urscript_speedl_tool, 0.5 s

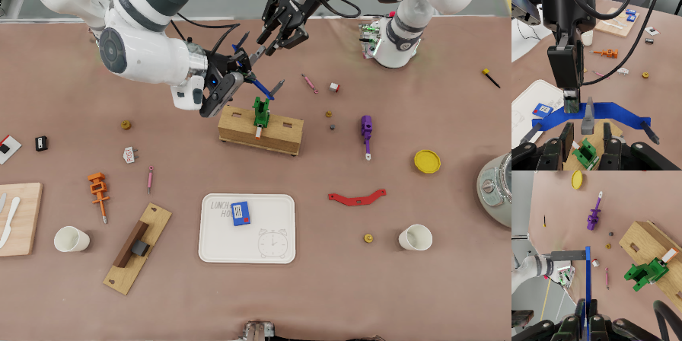R -30 668 479, 61 71 36, -61 71 -36, 5. L 13 622 536, -62 70 -35, -51 -1 86, 32. Camera 1050, -2 94 33, 100 2 0

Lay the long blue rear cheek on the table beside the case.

speedl(in_tool([0.000, 0.000, 0.000, 0.00, 0.00, 0.00]), a=5) # right
rq_move(254) # right
speedl(in_tool([0.001, 0.000, 0.000, 0.00, 0.00, 0.00]), a=5) # left
rq_move(158) # left
